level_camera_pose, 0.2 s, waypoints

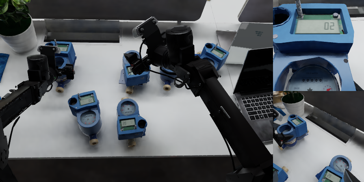R 21 548 462, -65 45 61, 70 4 71, 81. L -285 765 547, 4 57 82, 100 0 -4, 87. Camera 871, 4 87 50, 100 -4 0
R505637366435545561570504571081 L429691387504557582600500496087

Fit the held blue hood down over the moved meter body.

R505637366435545561570503571081 L429693387504557582600500495066
